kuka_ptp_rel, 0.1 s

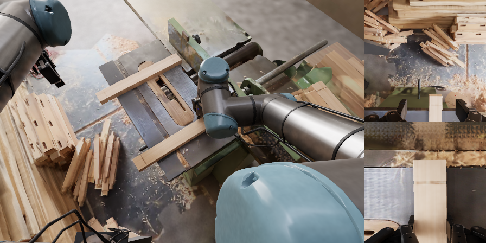R joints 95 -78 126 -138 -90 -119, 442 -82 20, 0 0 -100, -84 -55 0, 48. L joints 88 -89 100 -101 -90 55, 496 370 240, 0 0 -100, 83 55 0, 75. Camera 89 -4 755, 44 0 -90, 0 -100 -1

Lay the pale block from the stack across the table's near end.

R: GRIP(13.4)
L: GRIP(74.9)
